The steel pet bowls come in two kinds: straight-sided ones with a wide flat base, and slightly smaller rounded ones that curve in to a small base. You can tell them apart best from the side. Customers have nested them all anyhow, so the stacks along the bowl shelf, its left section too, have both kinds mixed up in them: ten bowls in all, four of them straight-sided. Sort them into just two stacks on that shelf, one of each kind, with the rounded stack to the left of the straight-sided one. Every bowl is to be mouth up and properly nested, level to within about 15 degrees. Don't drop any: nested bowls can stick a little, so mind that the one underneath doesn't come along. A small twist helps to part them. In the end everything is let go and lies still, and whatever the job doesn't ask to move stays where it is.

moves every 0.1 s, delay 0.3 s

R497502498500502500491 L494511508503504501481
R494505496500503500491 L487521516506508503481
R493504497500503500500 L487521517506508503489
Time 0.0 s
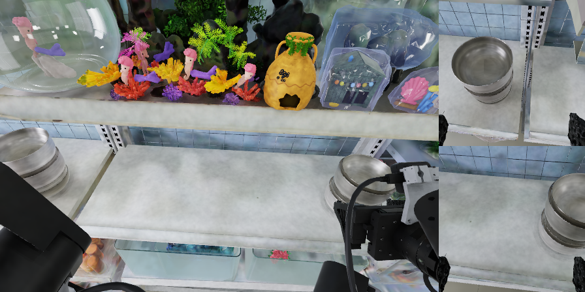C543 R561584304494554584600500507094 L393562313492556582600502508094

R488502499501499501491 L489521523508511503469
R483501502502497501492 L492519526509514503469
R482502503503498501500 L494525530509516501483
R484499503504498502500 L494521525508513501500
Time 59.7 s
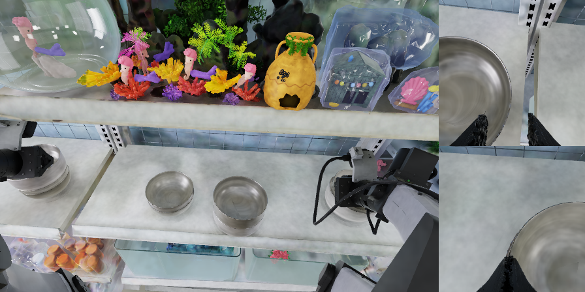C543 R576618340496568573600501505002 L391603343499569572600496505033

R498498498499495500499 L491509515503497505500
R495497495499490501499 L492510512503497505500
R494495493499488502499 L496509508502497504500
R496494492498489502499 L498508505501497503500
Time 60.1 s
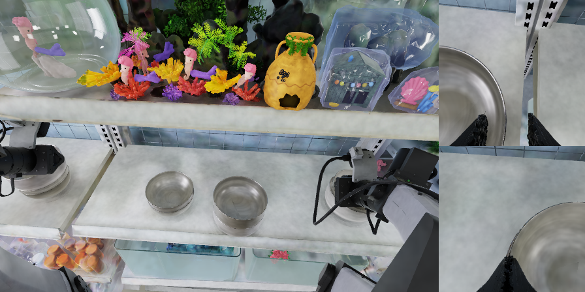C543 R576618340496568573600501505002 L391608349500570571600496504034

R498490496499492501499 L499506503501497502500
R500486499500494500499 L499506502
R503484501501497499499 L500506502
R505483503502498498499 L500507501
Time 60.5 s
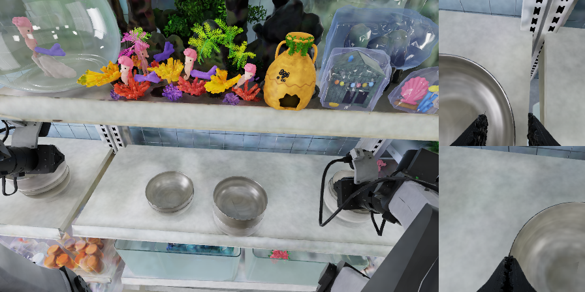C543 R574617338488569571599503513002 L390609351498569572600498505034

R507483504503499497499 L500505501
R508482505504499496499 L499502501
R509480506504499496499
R510480506504499496499
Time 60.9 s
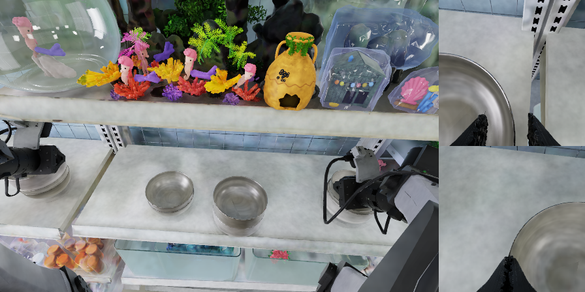C543 R573615337485570570599505516002 L390610352497569572600499506034

R509483506504499496499
R508487505504499496499
R507489504503499496499
R507490504503500496499
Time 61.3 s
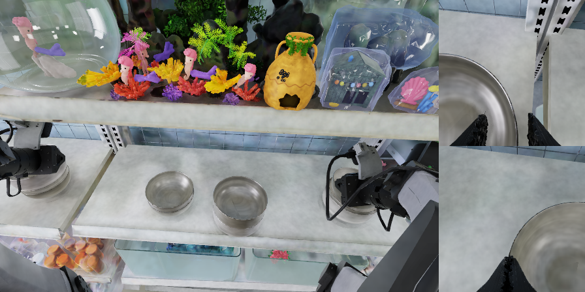C543 R573613338485570570598505517002 L389610352495568573600500507034

R507489504503500496499
R507490504503500497499
R506492504503500497499
R503496502
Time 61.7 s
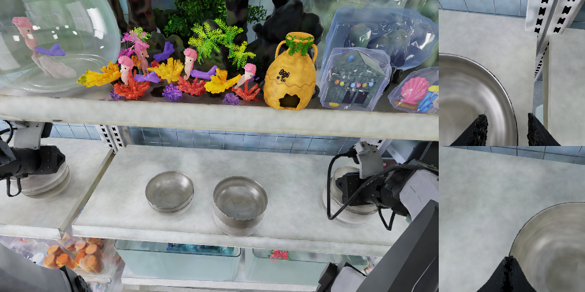C543 R574612338484570570598505517002 L389611352495568573600500507034

hold
hold
R498496501504498499499 L501501499500501500467
R497494500506497498499 L501501499500501500467
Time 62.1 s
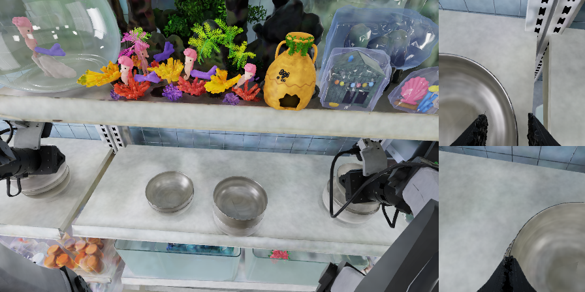C543 R575610338486569571599502517002 L390611352495568573600500507034

R494492499509496497499 L501501499500501500486
R491492498510495497499
R485494496511494497499
R481495496511493497499
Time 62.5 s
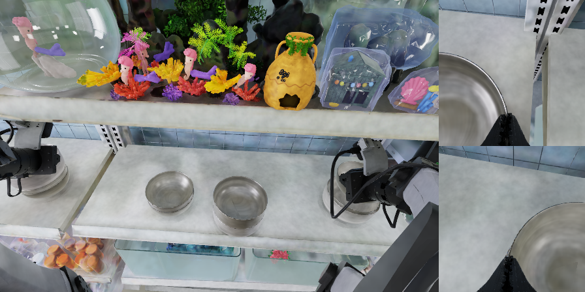C543 R575608339486566573598500519002 L390611352495568573600500507005

R471493496512491496499 L502500497499504499497
R462491496512490496499 L505499496499508499497
R468494498509491497499 L507499496499509499497
R465496499507492499499 L506498496499508498497
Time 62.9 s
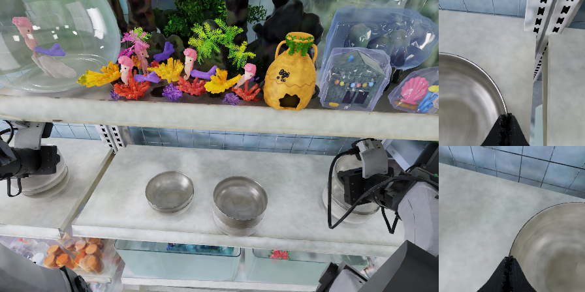C543 R571605337485558580597494523002 L390611352495568573600500507004

R465499499504494501499 L505497495499507497497
R457502498503493501499 L504496495498507496497
R460500498503496500499 L502490496499506496497
R465501500502498500499 L500483498499505497497
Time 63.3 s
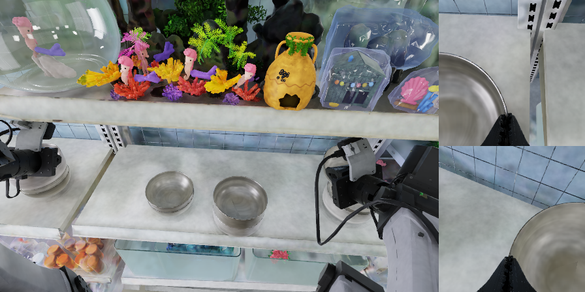C543 R560600336478549584593484534002 L391611351499568573600502500004

R468502502501501499499 L498478499500503498497
R485504505500505500499 L497479501502503499497
R487502506500507500499 L496481502503502500497
R486500508501507500499 L496483503503502501497
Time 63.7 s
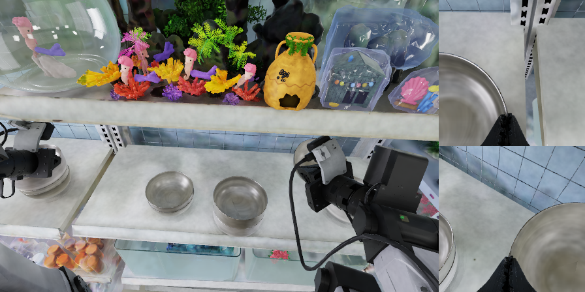C543 R542597334464544582585480548002 L392610350504570571600499496004

R472497506502503499499 L496483504503501501497
R483496508503505500499 L496484504504501501497
R486495511503508500499 L496484504504501501497
R484493514503509501499 L496485504504501501497
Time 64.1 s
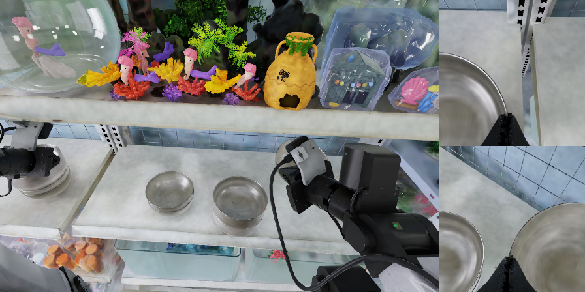C543 R533597333460546579582480553002 L392609349505571570600498495004

R470491511503505501499 L496488504503501502497
R481488512504507502499 L498492502
R482482515506509503499 L500497501
R478478516507509504499
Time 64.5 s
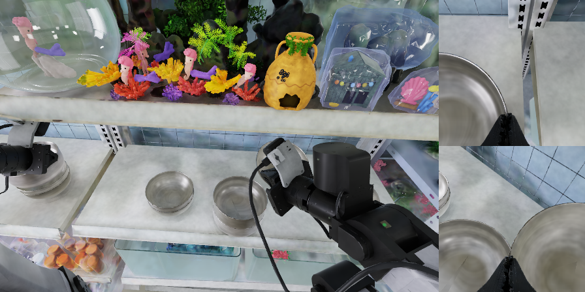C543 R520598331453548574576480561002 L391607350506570572600498494004

R465477513506506504499
R476480513506507504499
R477482514505508504499
R477483513505508505499
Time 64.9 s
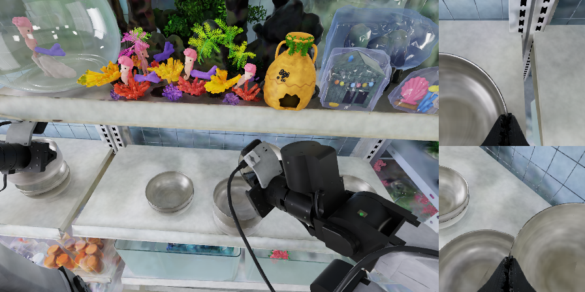C543 R512599330452551572574479564002 L391606350506569572600498493004

R471483512505507504499
R473484511505506505499
R480485511505508505499
R484483512505508505499
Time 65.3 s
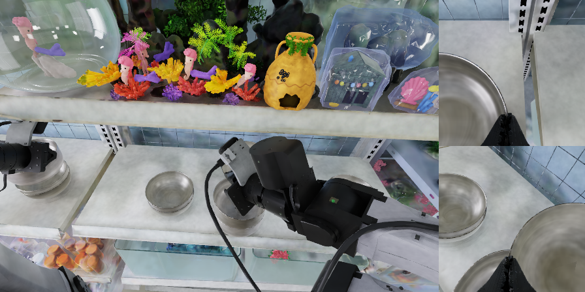C543 R501599330451554568570479568002 L391606350506569572600498493004

R486485511505508505499
R489486511505508504499
R491488510505507504499
R491488509505507504499
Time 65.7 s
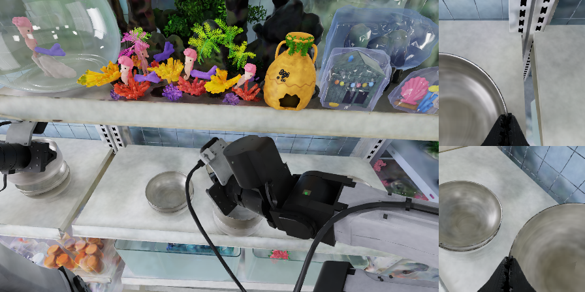C543 R493599330450555567569479569002 L391606350506569572600498493004

R491488509505507504499
R490488509504507504499
R493488510504507504499
R496487510505507505499
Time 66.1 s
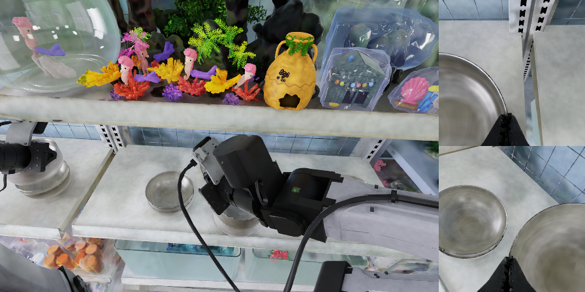C543 R490599330450555567569478569002 L391606350506569572600499493004

R498488509505507504499
R499489509505507504499
R499489509505507504499
R500490509504507504499
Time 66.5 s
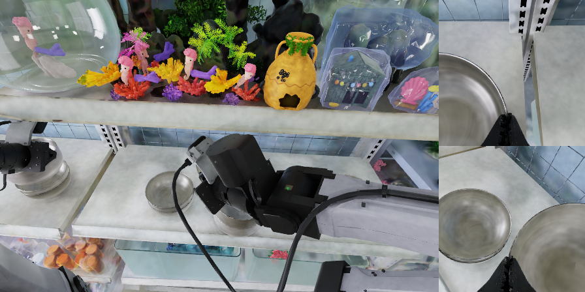C543 R488599330450555566568479570002 L391605350506569572600499493004

R500491508504507503499
R501493507503505502499
R501495504502504501499
R502497503
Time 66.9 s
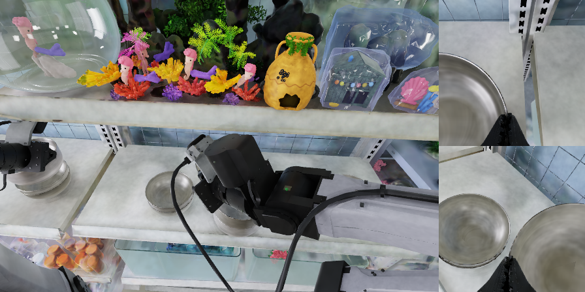C543 R487598331450553568570479568002 L391605350506569572600499493004

hold
hold
R500502499
R500503499
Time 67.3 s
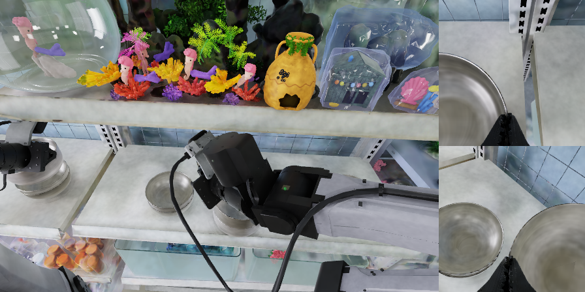C543 R488596332452551572574479564002 L391605350506569572600499493004

R500502499
R500502499
R500502499
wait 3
R487502498499498498499
R474502498498498497499
R462503497496498498499
R460504498494500499499
R468505499494501500499
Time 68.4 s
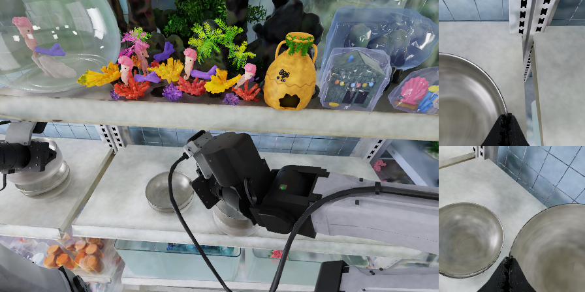C543 R485596332452552571573478565002 L391605350505569572600499493004

R469509498492502500499
R469513496490503500499
R477512497491503500499
R480516496491503500499
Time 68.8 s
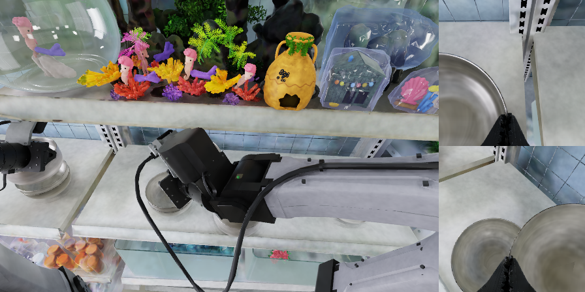C543 R471597331450555566570481569002 L391605350505569573600499493004

R481519495490503500499
R478523494489502499499
R479526493489501499499
R487527493489501499499
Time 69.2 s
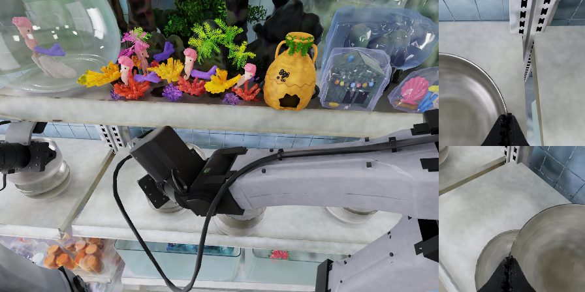C543 R461599331450559563572488568002 L391605350505569572600499494004

R492527494490500499499
R496521494492500499499
R498518495494499500499
R499516496496499500499
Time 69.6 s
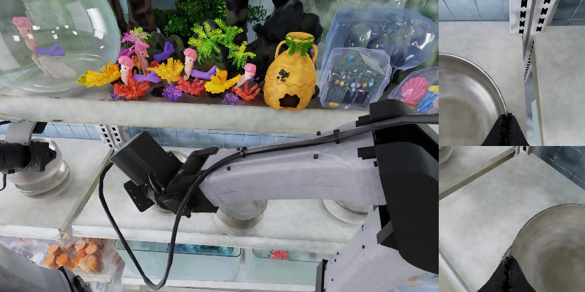C543 R455604330451563560573493568002 L391605350505569572600499494004

R499515497497499500499
R500518497
R502520497497499499499
R503521496497499499499
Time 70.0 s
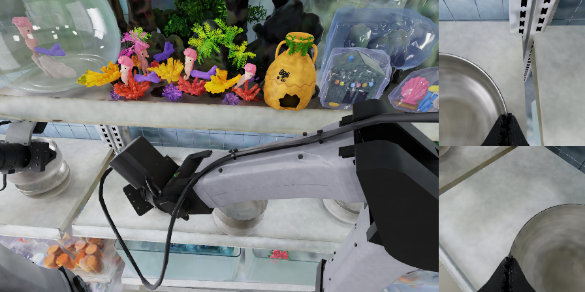C543 R454608329451566557573496568002 L391605350505569572600499494004

R505523496497499498499
R505525496497499498499
R505523496497499498499
R505520496497499498499
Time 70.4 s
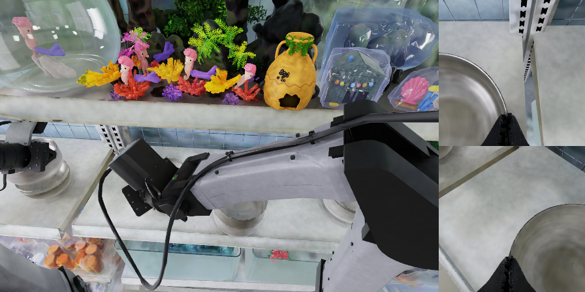C543 R452609330450565557573497568002 L391605350505569572600499494004

R505516496497499498499
R505515496497499498499
R506516496497499498499
R505514496497500498499
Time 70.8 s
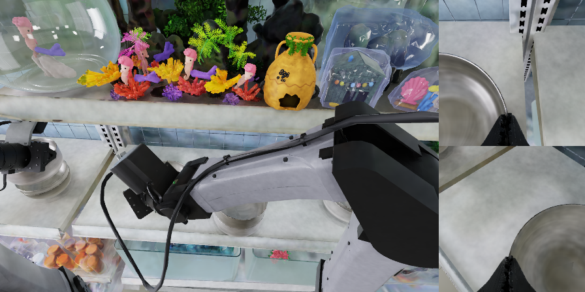C543 R452612330450565557573497568002 L391605350505569572600499494004

R504510498
R502504499
R502503500
R501503499
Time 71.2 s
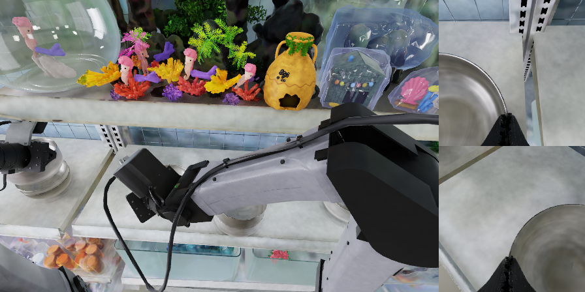C543 R453615329450566556573497568002 L391605350505569572600499494004

R501503499
R501503499
R501502499
R501503499
R501502499
R501502499
R501502499
R502502499
R502501499500500499533
R502500499500500499533
R501499500500500499521 L505494496502503501497
R501498501 L511489493504506503497
R503489499 L524484487506511505497
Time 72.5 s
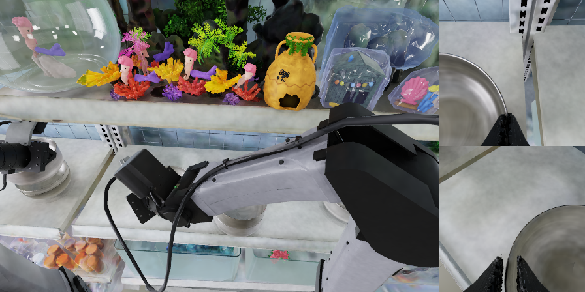C543 R453615329450567555573498568023 L391605350505569572600499494004

R505479497 L534481483507515506497
R505478497 L531486485506514504497
R507469498502501501500 L536491485504514502497
R508459500504503503500 L541497484503515501497
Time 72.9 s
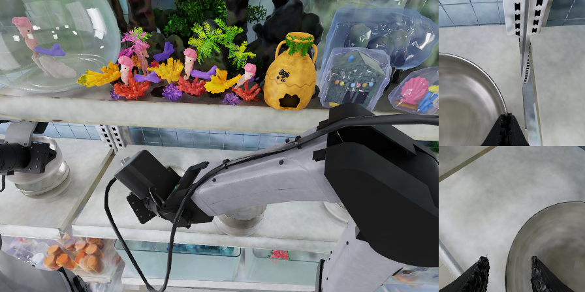C543 R454616328451568555573499568034 L394602348505566575599505490004

R510453501505504505500 L549498481503516501497
R508457502505504505500 L541498485503514500497
R518461504506506504500 L543497486503515500497
R529465505506509503500 L544499486502515500497
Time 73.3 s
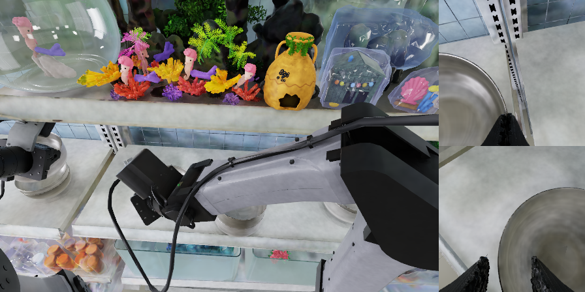C543 R457615327453570554574498567034 L402598343508562578597513480004

R540466506506511503500 L552501483501516500497
R537473506505510501500 L543501486501513499497
R541481507505510500500 L541501486500512499497
R547486509505512499500 L542503486500512499497
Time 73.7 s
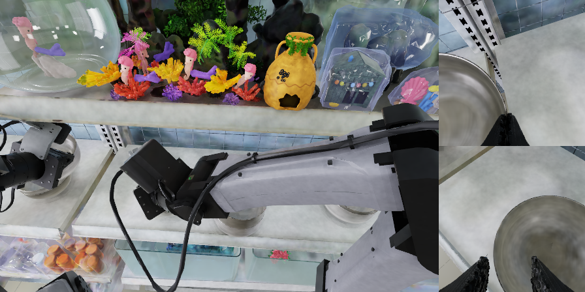C543 R461607326452567556577501564034 L413596339514559580593519470004

R556489509504513499500 L549504484499514499497
R545485509505511500500 L538504486498510499497
R544485509505511500500 L536504486497509498497
R547489509505510500500 L536506486496507498497
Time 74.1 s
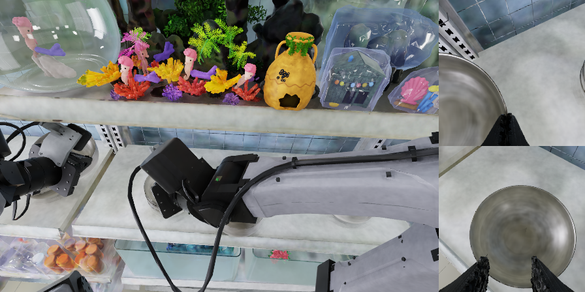C543 R471605326456566560581501558034 L426595336522556580588524459004

R555492508504511499500 L542507484495509498497
R546491508504510499500 L532506487495506498497
R543491506504509499500 L529505489495504498497
R545495506504509498500 L531506490494504498497
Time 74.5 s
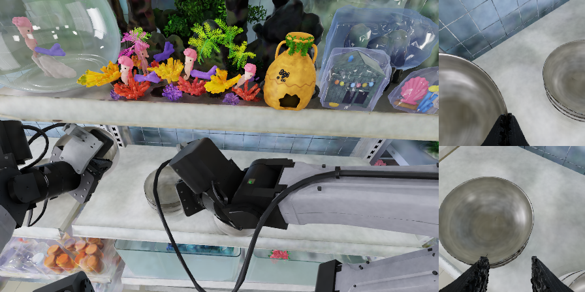C543 R482604327459565564585502552034 L437594333530554578582527450004

R554497506504510497500 L539504489494506498497
R544495505504508498500 L528503492495503498497
R542495503503507497500 L526502494495501497497
R543498502502506496500 L528501496495501497497
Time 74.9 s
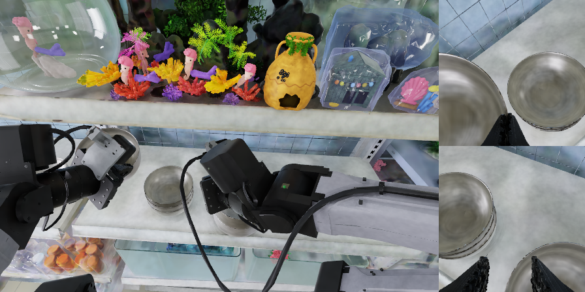C543 R496604329465564569590503543034 L452593328540554574575527439004

R549501502502507496500 L536499496496503497497
R540500500502504496500 L527497499497501498497
R538501498501503496500 L526494503498499497497
R539502498500503495500 L529492504499499497497
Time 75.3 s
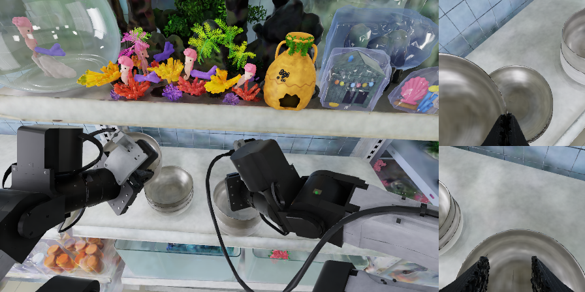C543 R510604331472562573595504532034 L464593324549556567569523431004

R546504499500505495500 L537490504499501497497
R535503497500502495500 L530488506500500496497
R533504496499502495500 L525485509501497496497
R535504496499502495500 L526482509502497496497
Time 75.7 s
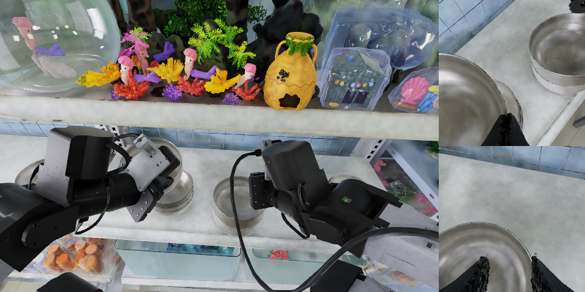C543 R523605333480562575597504523034 L475594320555558560563519425004

R543505498499504496500 L530481508502499496497
R532503497500501496500 L526481508502499496497
R529503496499500496500 L514482512503496496497
R529502497499499496500 L507481513504495496497
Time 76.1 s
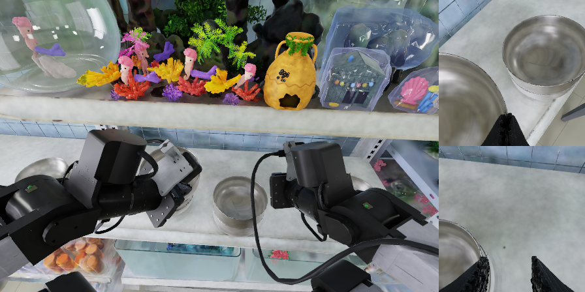C543 R536607334488564576599504512034 L484597318557562554559514421004

R539502498500503496500 L504482512504496497497
R528500497500500496500 L505482511504497497497
R524500498501498496500 L505483511504497497497
R526499499501498496500 L505484510504497498497
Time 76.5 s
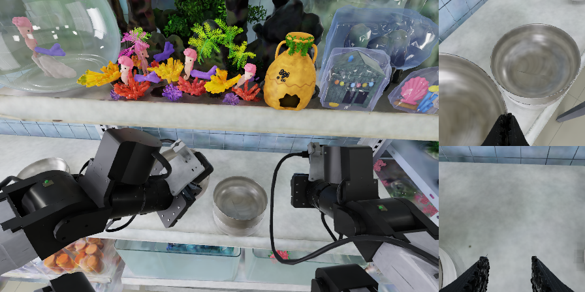C543 R549609334497566575600503501034 L488596318558562553559512420004

R532500500501500496500 L504486509504498498497
R528499501501499496500 L503491505503499499497
R513495504503495495500 L501497503
R510492505504494495500
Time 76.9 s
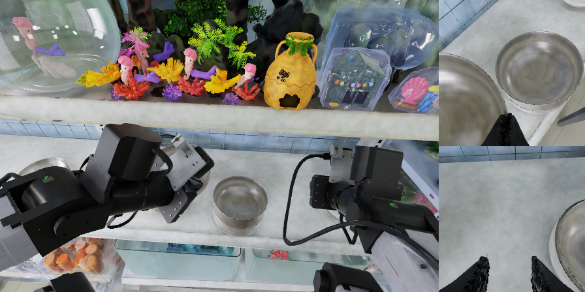C543 R561611333504567574600503491034 L489594320558560555561513422004

R511490505505495495500
R515491504504498495500
R513490505504497495500
R511489505505496494500
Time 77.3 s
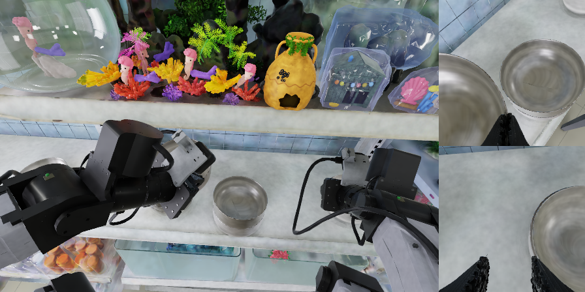C543 R567613332506570571599504488034 L489592321558559557561514422004

R511487505505497494500
R511486506505497494500
R510487506505497495500
R511487506505497495500
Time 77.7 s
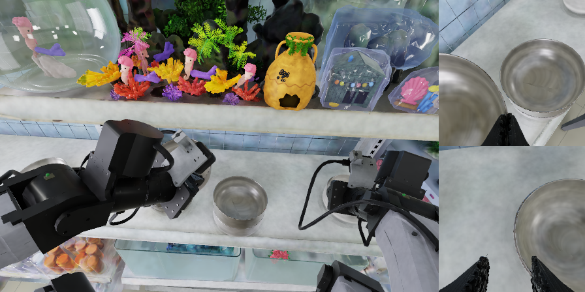C543 R571615332507571570599504486034 L489592321558559557561514422004

R508484506506497494500
R505483507506496493500
R503483507506496494500
R503483507506496494500
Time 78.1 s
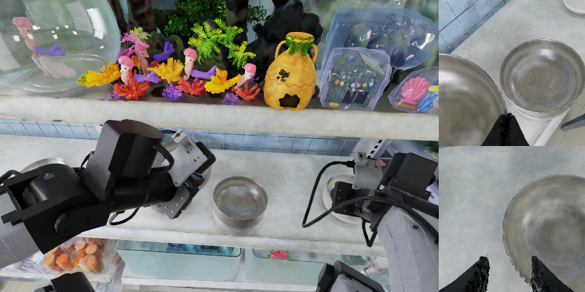C543 R574616331507572569599505484034 L489592321558559557561514422004

R503483506505496494500
R503484506505496494500
R503484506505497494500
R503485505505498495500
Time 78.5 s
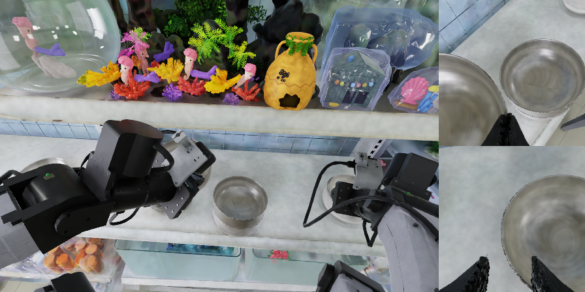C543 R574616332507572569599505485034 L489592321558559557561514422004

R503489504503499497500
R502494502
hold
R500502499
